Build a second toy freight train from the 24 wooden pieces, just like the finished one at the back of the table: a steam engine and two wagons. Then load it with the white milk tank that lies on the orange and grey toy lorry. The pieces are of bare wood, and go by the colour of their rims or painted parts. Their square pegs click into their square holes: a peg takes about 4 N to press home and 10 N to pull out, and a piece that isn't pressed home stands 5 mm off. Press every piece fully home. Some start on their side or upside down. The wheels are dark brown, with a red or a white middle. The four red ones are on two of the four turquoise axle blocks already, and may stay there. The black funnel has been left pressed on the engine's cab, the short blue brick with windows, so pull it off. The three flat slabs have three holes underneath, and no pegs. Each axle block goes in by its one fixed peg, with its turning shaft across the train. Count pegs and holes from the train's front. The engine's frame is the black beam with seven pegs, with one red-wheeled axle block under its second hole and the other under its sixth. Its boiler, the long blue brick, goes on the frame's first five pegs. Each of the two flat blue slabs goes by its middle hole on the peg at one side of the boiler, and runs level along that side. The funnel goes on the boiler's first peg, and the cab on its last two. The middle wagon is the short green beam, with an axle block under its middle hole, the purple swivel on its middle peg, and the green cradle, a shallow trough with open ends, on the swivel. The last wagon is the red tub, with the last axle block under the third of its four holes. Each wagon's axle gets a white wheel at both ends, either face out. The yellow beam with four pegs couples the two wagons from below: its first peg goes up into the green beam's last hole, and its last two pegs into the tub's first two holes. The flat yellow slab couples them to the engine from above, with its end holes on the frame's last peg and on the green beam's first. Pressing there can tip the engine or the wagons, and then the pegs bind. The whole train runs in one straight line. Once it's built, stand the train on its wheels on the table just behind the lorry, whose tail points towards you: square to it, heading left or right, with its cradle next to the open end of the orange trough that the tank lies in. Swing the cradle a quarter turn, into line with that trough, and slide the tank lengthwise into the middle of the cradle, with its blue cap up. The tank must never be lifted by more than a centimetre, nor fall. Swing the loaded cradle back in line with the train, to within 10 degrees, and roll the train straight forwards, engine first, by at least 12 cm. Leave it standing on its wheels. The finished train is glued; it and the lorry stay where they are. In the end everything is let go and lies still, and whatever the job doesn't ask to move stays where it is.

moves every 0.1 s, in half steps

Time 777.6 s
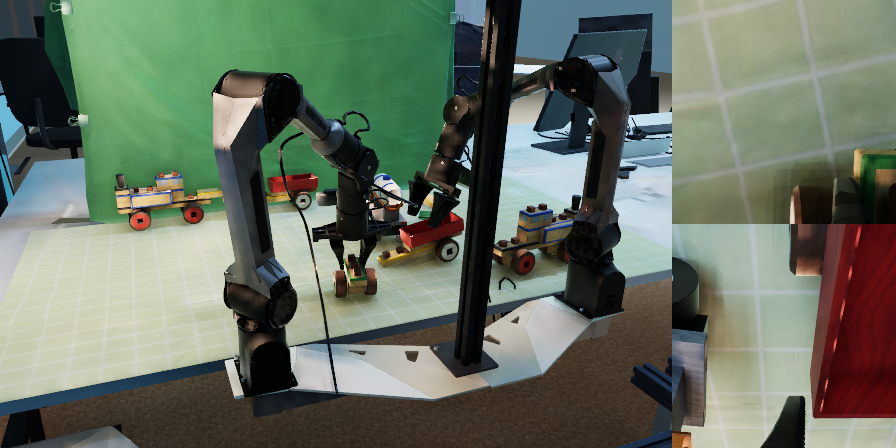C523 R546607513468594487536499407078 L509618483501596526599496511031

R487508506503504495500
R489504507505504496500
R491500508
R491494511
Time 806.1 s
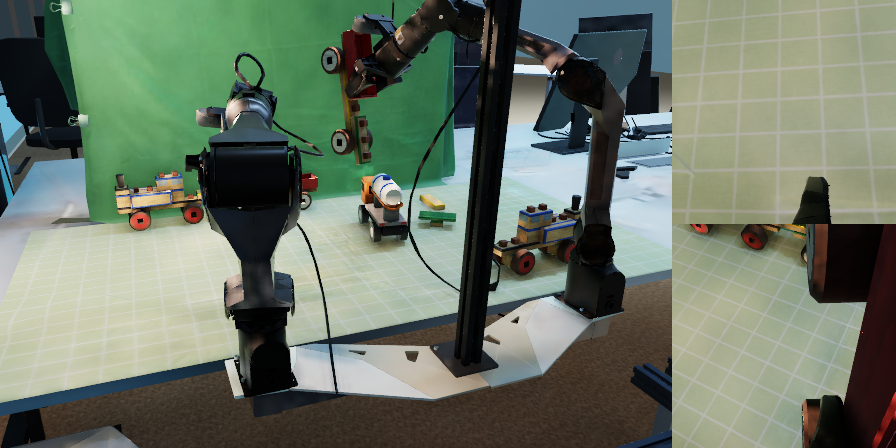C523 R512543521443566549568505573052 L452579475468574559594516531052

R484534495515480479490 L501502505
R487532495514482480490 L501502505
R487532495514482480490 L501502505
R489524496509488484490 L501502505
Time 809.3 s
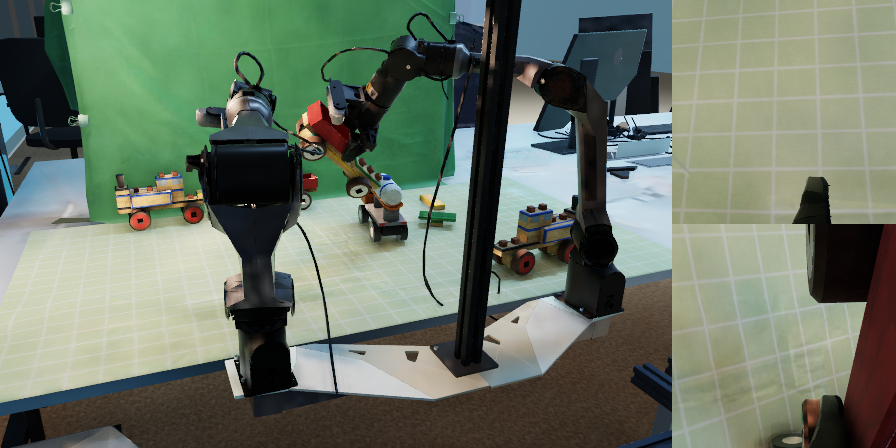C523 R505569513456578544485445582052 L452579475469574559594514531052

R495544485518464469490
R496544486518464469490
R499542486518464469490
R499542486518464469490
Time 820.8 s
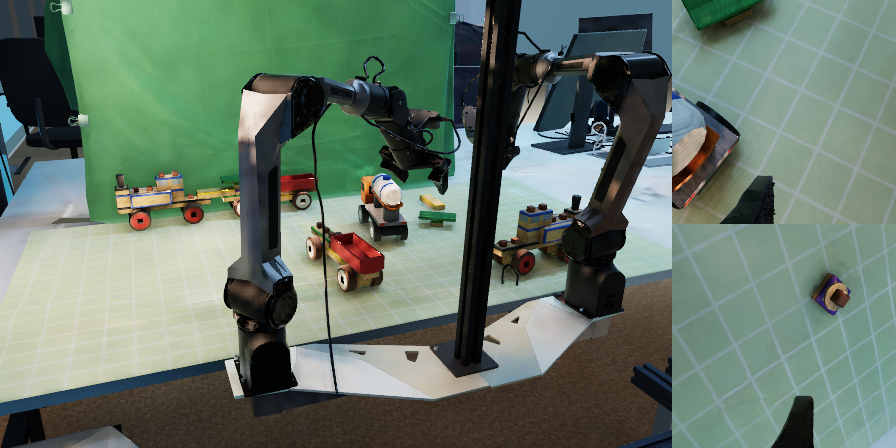C523 R595582551508585552501448585072 L548587511546576546570501428089

R552498491503532518500 L594510481506524494500
R550500490503532518500 L594510478506524494500
R532500493502522513500 L565502484505516496500
R530500492502522513500 L564504482505516496500
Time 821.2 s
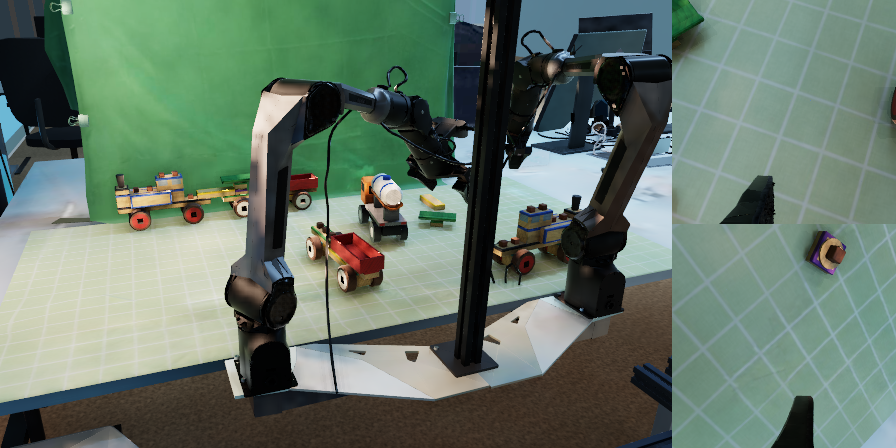C523 R603581550511585552518447583072 L561590508551576540562500421089

R535500488504524514500 L569506478504516493500
R546500485504530516500 L583510472504520493500
R529502489504520514500 L563504479505516496500
R528502488504522514500 L563504479505516496500
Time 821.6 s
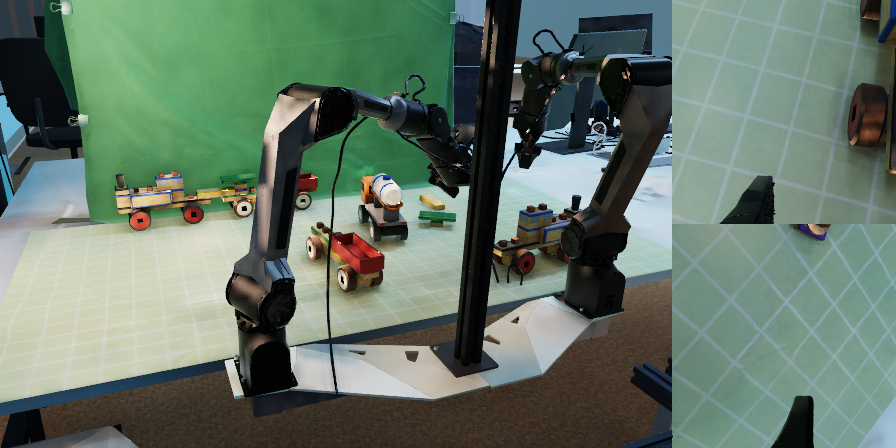C523 R610580548514584552531446578072 L571593504556575536555499416089

R533502487505524515500 L570506479506516494500
R541500485507530516500 L582512474504518493500
R543500481507532516500 L591518483504516493500
R542500480509532517500 L590518497504514493500
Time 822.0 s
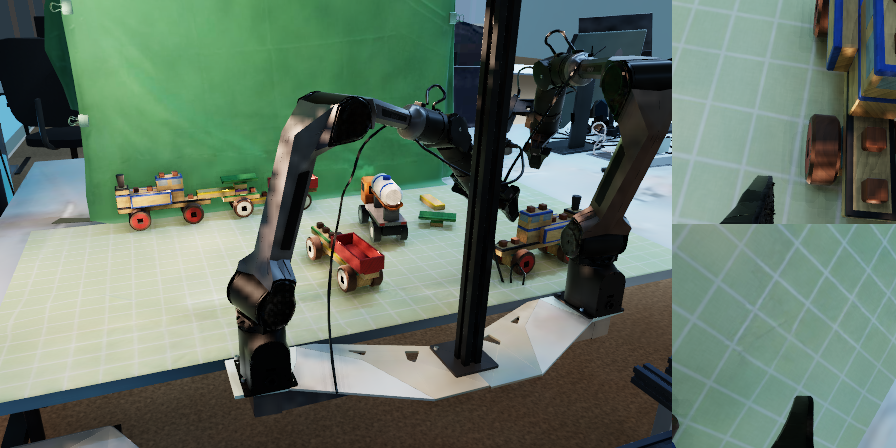C523 R617580546517583553546446570072 L583597502560574531548498412089

R542500480508532518500 L589518506507512492500
R546500476510534519500 L584520519507510492500
R550500474511538520500 L581522528507508492500
R536500477509530517500 L560514524506506494500
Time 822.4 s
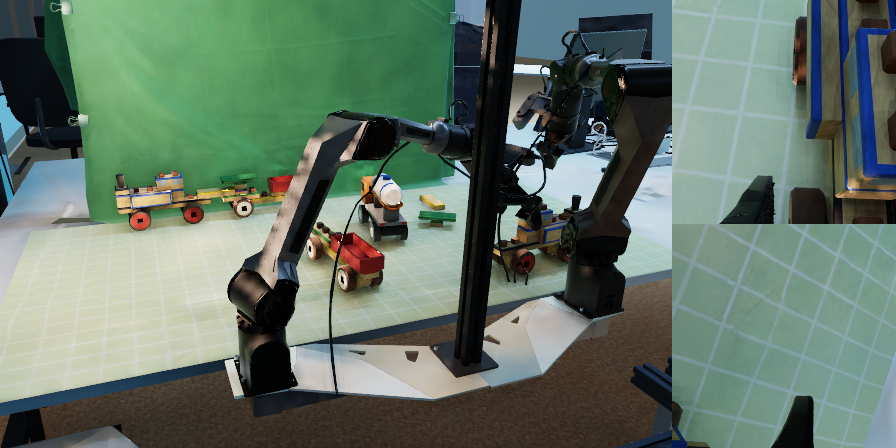C523 R626579542521582553563447557072 L596603506563572530544499410089

R537500476510532515500 L535504511505504496500
R545500471512536519500 L514494499
R552502463514544520500 L507488495
R553502461516546521500 L506488494
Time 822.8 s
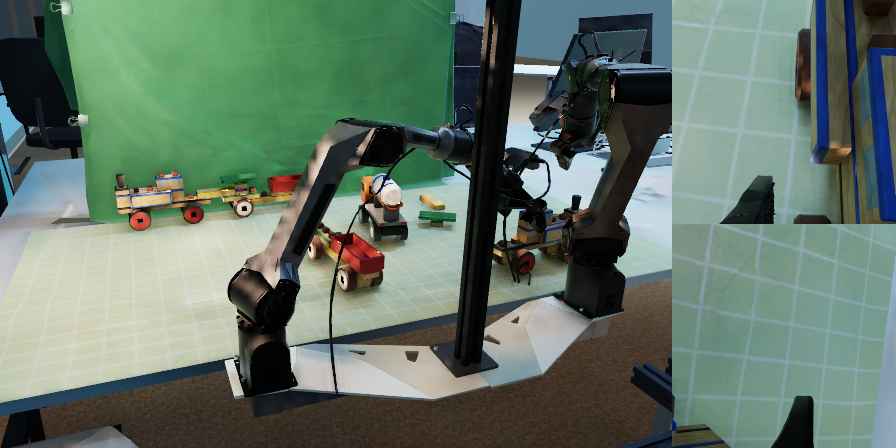C523 R634579537527581553577449539072 L598605507563571530544499410089

R547502458517546522500 L506488494
R547502458518546520500 L506486494
R544502456519546518500 L506488494
R541502457519546518500 L506488494
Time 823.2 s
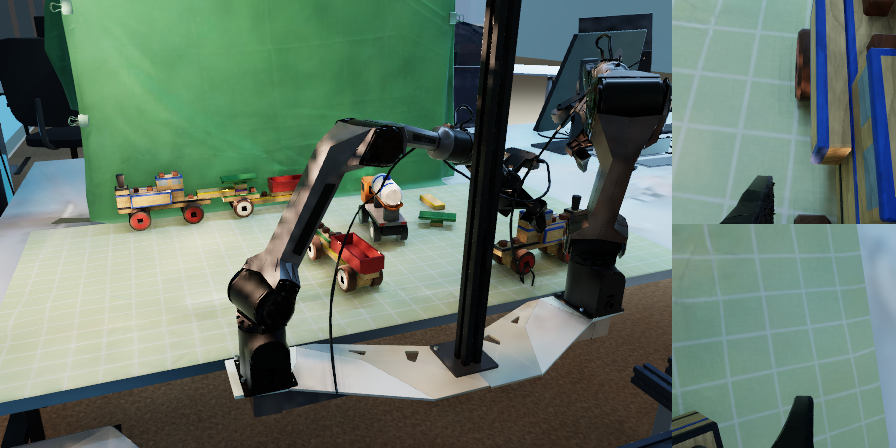C523 R643579529534579552588454512072 L598605507563571530543499410089

R540502456520546517500 L506488494
R538504455522546518500 L506488494
R534504453522546518500 L506488494
R533504452523546516500 L506488494
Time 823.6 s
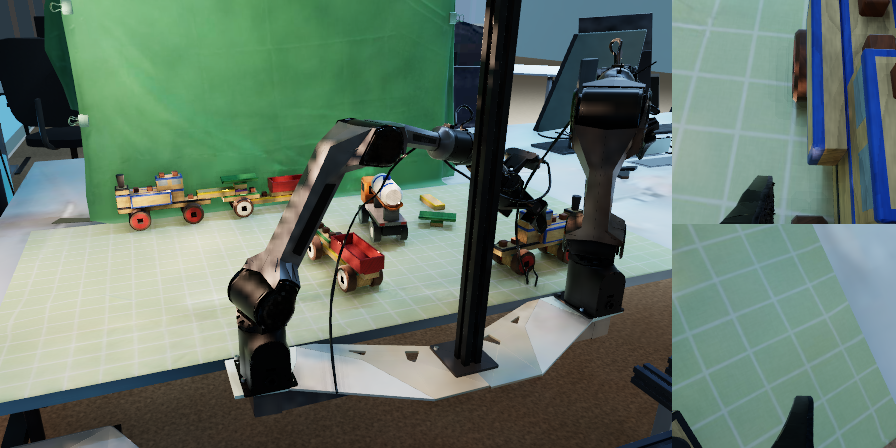C523 R650579521542576549590460484072 L599605506564571530543499410089

R530504453523546516500 L504488498
R529504454524546514500 L503488499
R525506452525544512500 L502488501
R523506453525544512500 L502490501
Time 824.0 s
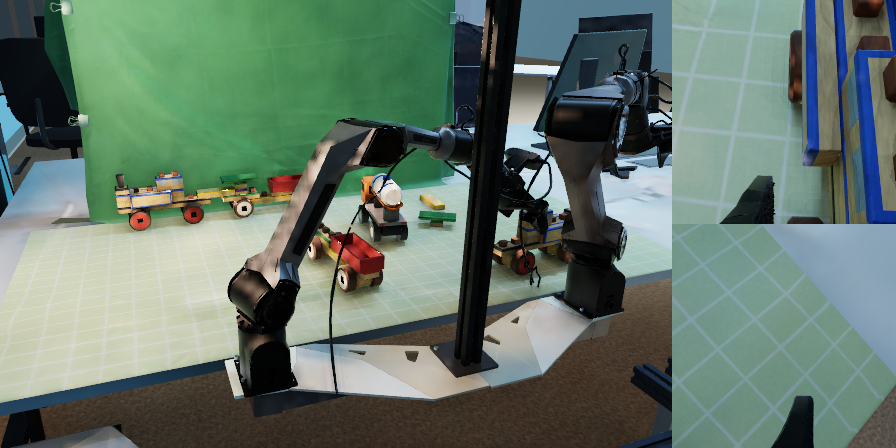C523 R655579512550573546585469457072 L599605506564571529542499409089

R521506452525544512500 L502490501
R520506454526544511500 L502490501
R518506453527544509500 L502488501
R515508455527544509500 L502490501
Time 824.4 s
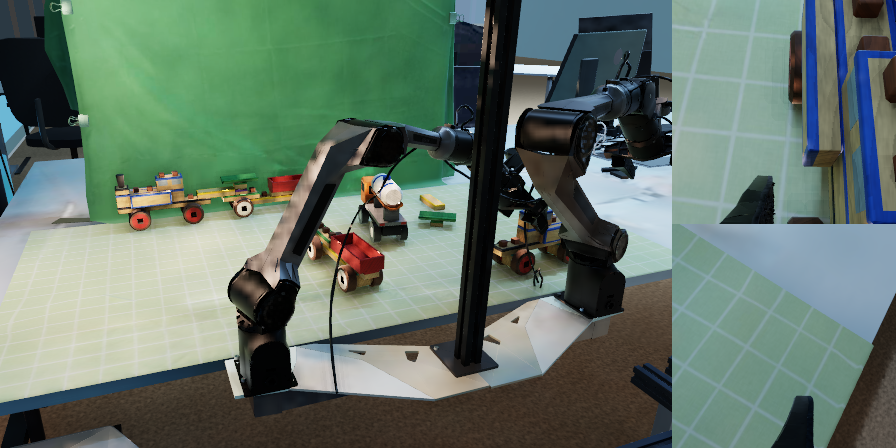C523 R659580503559570541572479433072 L599605506564571529542499409089

R508506470522530506500 L502490501
R507506476520526505500 L502490501
R506504478519524504500 L502490501
R506504478517524503500 L502490501
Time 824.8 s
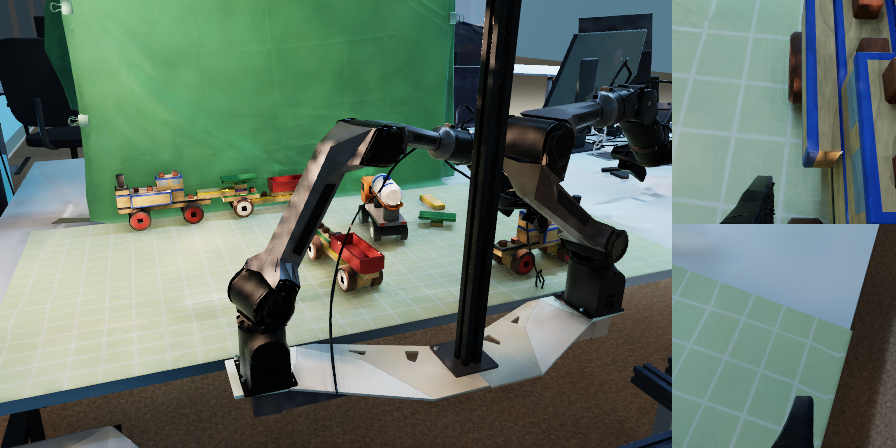C523 R660580498563568537560487421072 L599604506564571529542499409089

R506504482514520504500 L500492500
R504504486512516503500 L500492500
R503504488512514503500 L500492500
R503504488513514501500 L500494500
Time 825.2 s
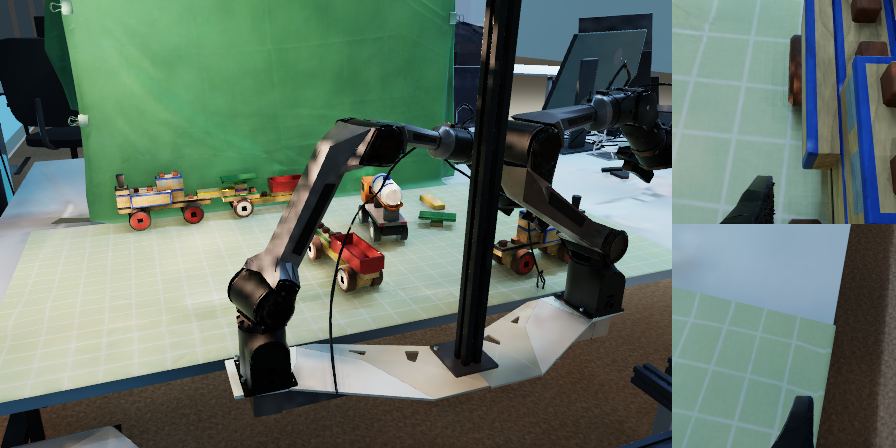C523 R661581494566567534552492415072 L599604506564571530542500409089

R503504488513516501500 L500496500
R502504489511514502500 L500496500
R500502496509510501500 L500496500
R501500498504504500500
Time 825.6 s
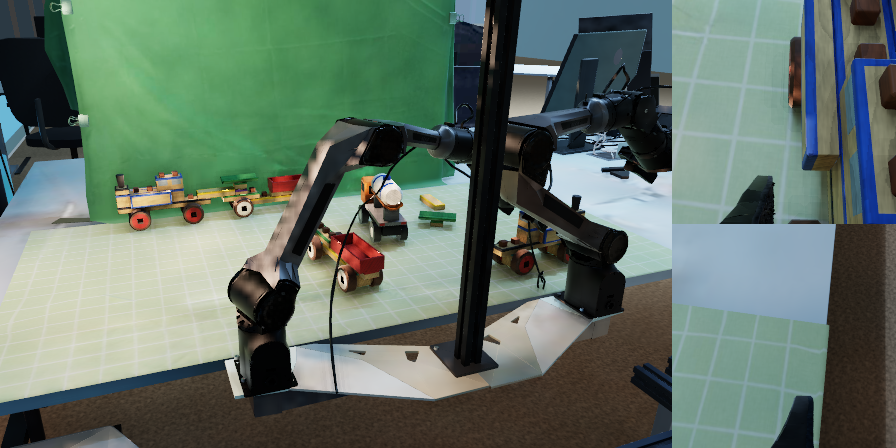C523 R661581493568566533546497411072 L599603506564571530542500409089

hold
hold
hold
R500502504
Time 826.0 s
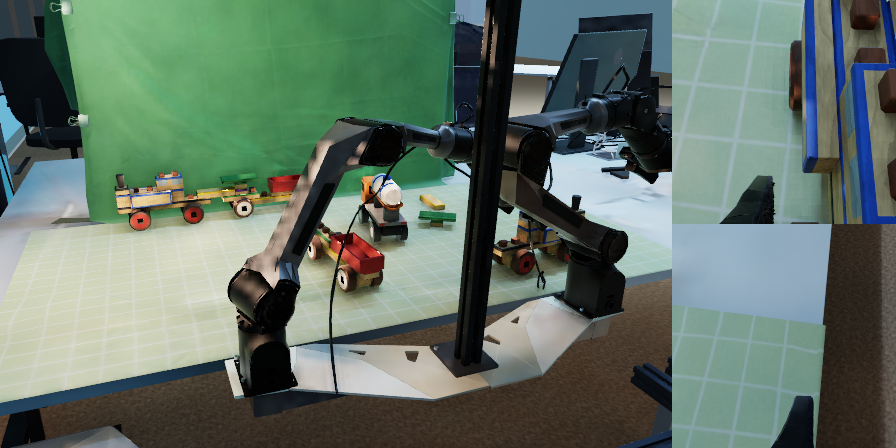C523 R661581492568566532545497411072 L599603506564570530542500409089

hold
hold
hold
hold
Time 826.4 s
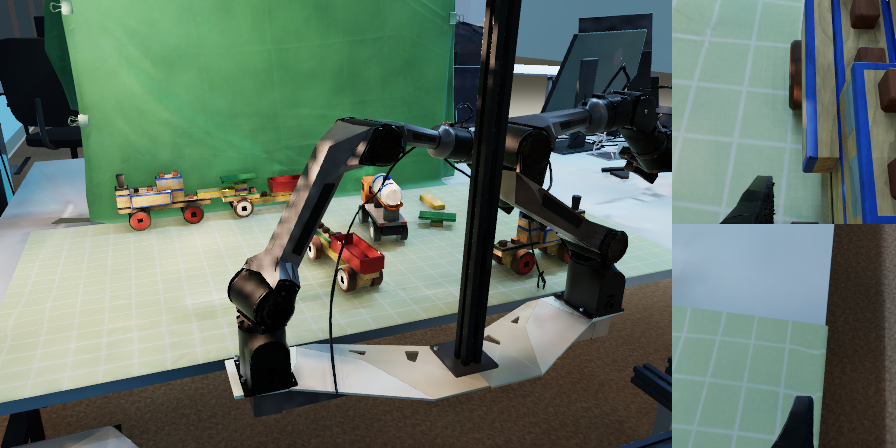C523 R661581493568565533546497411072 L599603506564570530542500409089

hold
hold
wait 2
L513512505
L522522510
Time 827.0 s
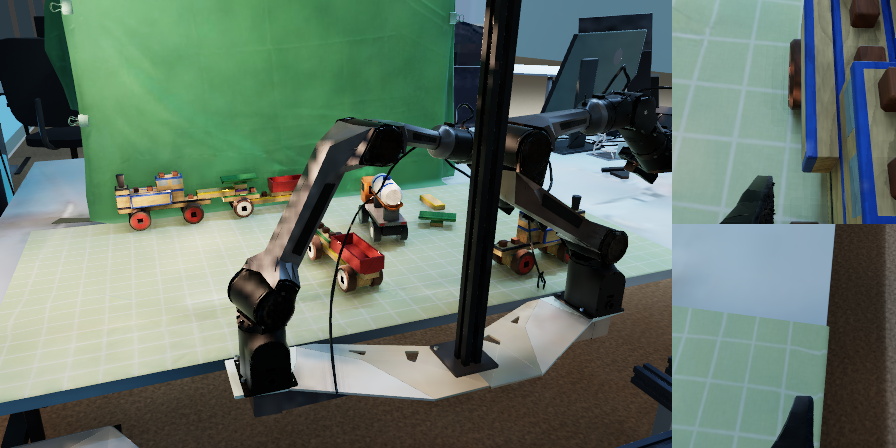C523 R661581493568565533546497411072 L600604506565570530542500409089

L529528514
L521524512
L517520510
L516516509
